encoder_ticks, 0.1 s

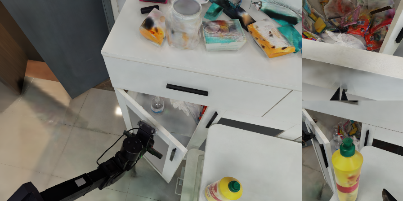R joints 35 13 46 -51 14 3, 163 -247 239, 88 32 -34, 34 -94 0, 87. L joints -36 103 53 25 -10 -3, 425 34 64, 81 -37 -46, -43 -90 -1, 0. Camera 153 -10 788, 50 9 -86, 17 -99 0
2443,2196,2567,1466,2206,2086,87,1636,3223,2656,2327,1934,2014,0

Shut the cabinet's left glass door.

2440,2203,2567,1441,2208,2093,88,1632,3222,2662,2341,1930,2013,0
